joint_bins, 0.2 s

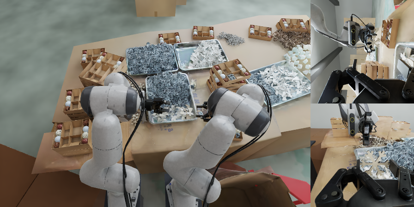R joints -38 31 -8 -119 54 81 19, 423 -286 152, 16 97 -21, 99 -16 3, 66. L joints -11 29 10 -129 -88 85 67, 446 -112 170, -11 -99 -2, -1 2 -100, 88. Camera -154 -38 1142, 54 2 -84, 0 -100 -2

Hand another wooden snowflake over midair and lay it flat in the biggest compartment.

130 124 124 130 119 139 132 77 131 128 130 128 131 126 128 255
